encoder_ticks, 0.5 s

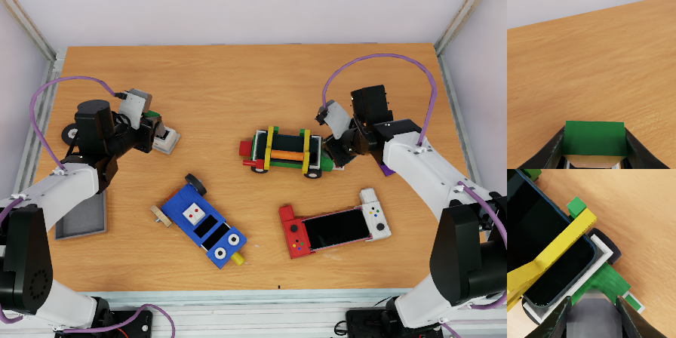R joints 10 100 68 -32 -13 -24, 397 -193 92, 38 29 -88, 61 -79 1, 30. L joints -4 97 50 14 18 10, 456 230 120, 78 -36 -52, -40 -91 2, 34. Camera 0 -3 863, 40 -1 -92, -1 -100 1
2163,3187,2825,1687,1905,1776,30,2007,3157,2617,2208,2253,2164,34

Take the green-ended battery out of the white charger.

2175,3133,2742,1744,1934,1861,15,1921,3077,2750,1920,2143,2018,19
